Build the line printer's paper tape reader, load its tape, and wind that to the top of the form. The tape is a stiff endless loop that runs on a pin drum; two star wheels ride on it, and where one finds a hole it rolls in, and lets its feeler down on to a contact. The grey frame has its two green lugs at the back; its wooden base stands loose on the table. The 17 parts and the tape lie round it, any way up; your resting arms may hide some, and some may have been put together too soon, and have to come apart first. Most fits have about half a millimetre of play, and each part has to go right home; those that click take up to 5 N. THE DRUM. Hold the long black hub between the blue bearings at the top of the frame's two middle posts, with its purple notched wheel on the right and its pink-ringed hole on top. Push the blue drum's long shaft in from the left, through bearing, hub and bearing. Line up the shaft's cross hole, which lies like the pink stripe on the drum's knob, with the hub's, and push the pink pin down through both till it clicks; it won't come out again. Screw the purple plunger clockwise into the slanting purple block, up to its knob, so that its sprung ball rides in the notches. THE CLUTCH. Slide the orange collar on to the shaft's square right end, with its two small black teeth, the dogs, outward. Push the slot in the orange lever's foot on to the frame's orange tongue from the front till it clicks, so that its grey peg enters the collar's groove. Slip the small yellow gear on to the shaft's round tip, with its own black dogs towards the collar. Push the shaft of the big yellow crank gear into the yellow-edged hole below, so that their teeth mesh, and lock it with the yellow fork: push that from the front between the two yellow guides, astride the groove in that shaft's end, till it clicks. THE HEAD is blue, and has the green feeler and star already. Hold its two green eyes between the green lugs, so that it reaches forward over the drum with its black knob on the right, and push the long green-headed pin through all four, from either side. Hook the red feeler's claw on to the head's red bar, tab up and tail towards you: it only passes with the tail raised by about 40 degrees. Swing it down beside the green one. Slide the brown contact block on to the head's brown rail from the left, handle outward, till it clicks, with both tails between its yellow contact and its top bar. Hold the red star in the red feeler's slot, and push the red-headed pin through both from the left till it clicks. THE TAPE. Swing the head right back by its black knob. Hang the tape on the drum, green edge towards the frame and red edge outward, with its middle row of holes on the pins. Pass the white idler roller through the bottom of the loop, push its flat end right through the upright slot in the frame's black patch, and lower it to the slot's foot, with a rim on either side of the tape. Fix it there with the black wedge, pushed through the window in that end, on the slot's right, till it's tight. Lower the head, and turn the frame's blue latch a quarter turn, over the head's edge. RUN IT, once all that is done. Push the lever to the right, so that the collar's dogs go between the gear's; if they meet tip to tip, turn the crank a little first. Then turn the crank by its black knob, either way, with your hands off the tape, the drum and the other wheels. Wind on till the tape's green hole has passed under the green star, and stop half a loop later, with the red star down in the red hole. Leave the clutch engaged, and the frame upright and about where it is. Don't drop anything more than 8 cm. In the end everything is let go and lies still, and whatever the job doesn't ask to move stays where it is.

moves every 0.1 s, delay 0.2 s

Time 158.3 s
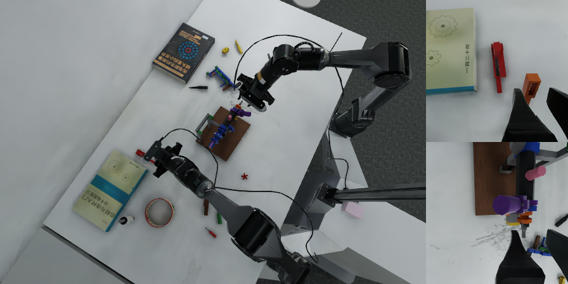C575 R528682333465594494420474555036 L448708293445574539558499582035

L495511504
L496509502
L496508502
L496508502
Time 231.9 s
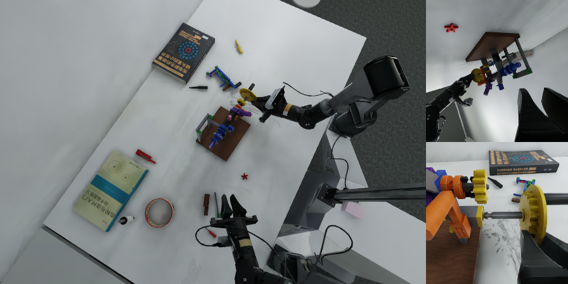C575 R540704346425542551557501582012 L511677251482547586406465499022

hold
hold
hold
R499500499
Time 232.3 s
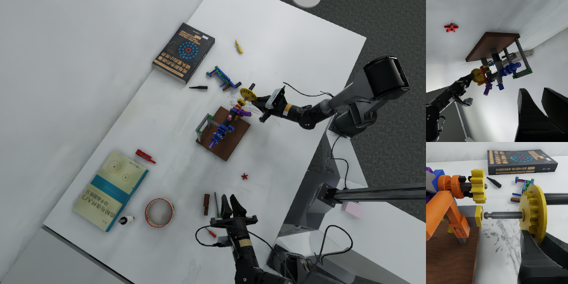C575 R541704346426543552557501582012 L511677251482547586406465499022

R498500498
R498499497
R497498497
R496498497
R496498497
R495498496
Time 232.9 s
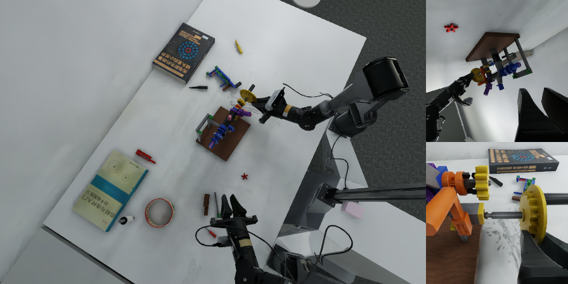C575 R540704345426543552558500582012 L511677251482547586406465499022

R494498494
R493498492
R493499491501498501490
R493500490
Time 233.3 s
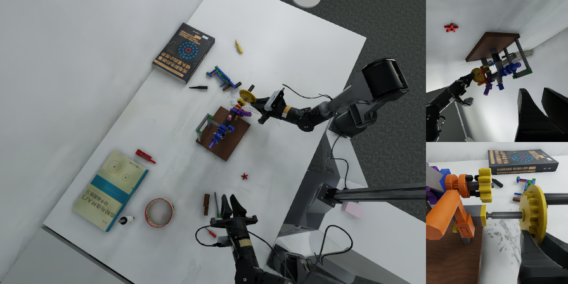C575 R540704344426542553559501581012 L510677251482547586406465499022

R491499489
R489500486
R490500488
R493500491
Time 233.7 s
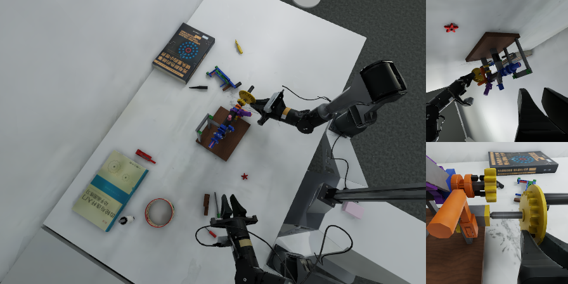C575 R538704342425541552557500582012 L510677251482547586406465499022

R494500492
R495500492
R494500492
R494500492
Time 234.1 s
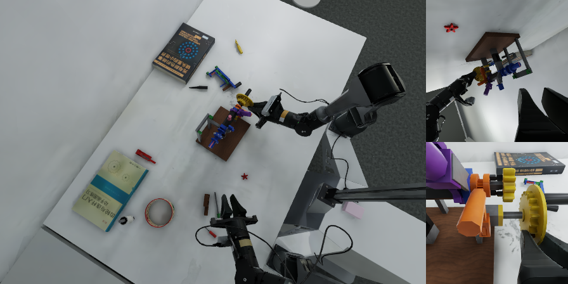C575 R536704340425541552557500582012 L510677251482547586406465499022

R494500492
R495500492
R495500492
R495500493
